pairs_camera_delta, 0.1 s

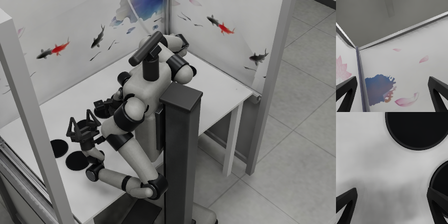R -276 38 2070, -38 75 55, -40 -67 63, 89. L -337 15 1669, -16 -94 -29, 52 -33 79, 90. Base. Camera 1573, 0 -69 -72

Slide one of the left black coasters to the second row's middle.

R: position x=-2 y=+2 z=-1 rotation rx=-0.7 ry=-0.8 rz=-0.2 | L: position x=+0 y=+0 z=+0 rotation rx=+0.0 ry=-0.1 rz=-0.1 grip=-1 | base forward=+0 left=+0 turn_left=+0.0
